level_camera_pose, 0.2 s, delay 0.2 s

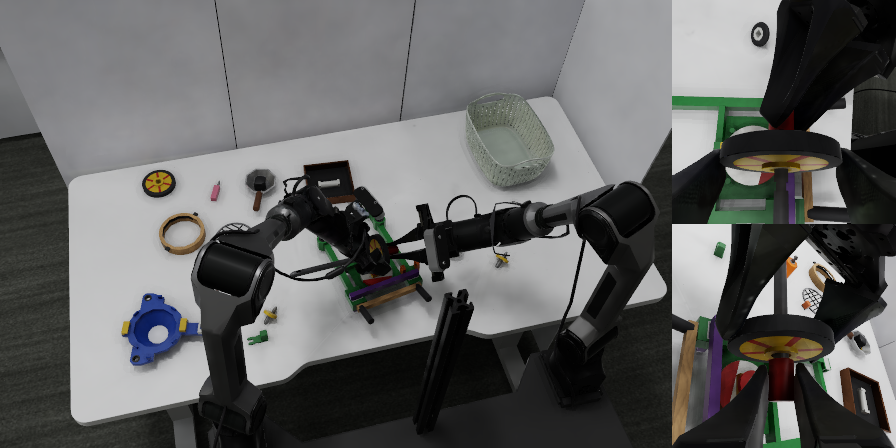R 114 1095 726, -88 46 9, -22 -57 79, 16. L 74 1096 716, 58 81 9, 39 -18 -90, 73. Camera 1231, 0 81 58, 100 0 0
R528774432412546509478443579016 L518774429558581509539482410073

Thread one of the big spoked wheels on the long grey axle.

R528773432412546510479441578000 L519773431558580511540484410032
